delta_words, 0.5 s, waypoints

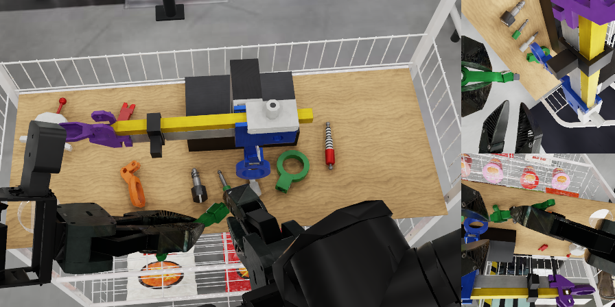R 3 611 214, -33 66 67, -15 -74 65, 26. L -49 651 207, 84 50 23, 53 -64 -56, 14. Camera 774, 0 90 43, 100 0 0

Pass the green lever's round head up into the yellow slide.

R left 5 down 20 near 12 tipaway 3 ccw 8 tipright 4 open 1 L right 0 tipaway 0 close 14
